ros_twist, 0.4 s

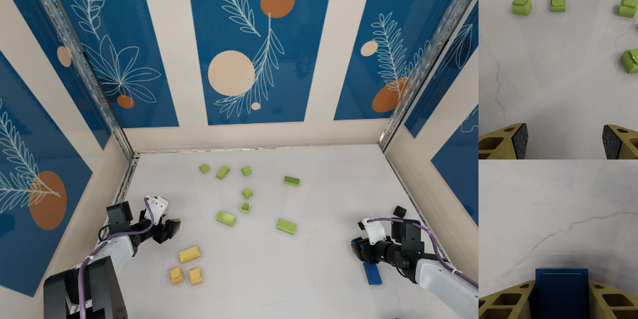R 274 -302 31, 57 20 -80, 31 -95 -1, 31. L 365 314 81, 68 -47 -56, -57 -82 1, 54. Camera -56 76 814, 68 0 -74, -2 -100 -3

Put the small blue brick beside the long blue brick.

right_twist: {linear: {x: -0.001, y: 0.000, z: 0.000}, angular: {x: 0.00, y: 0.00, z: 0.00}}
right_gripper: {position: 0.000}
left_twist: {linear: {x: 0.000, y: 0.000, z: 0.000}, angular: {x: 0.00, y: 0.00, z: 0.00}}
left_gripper: {position: 0.056}
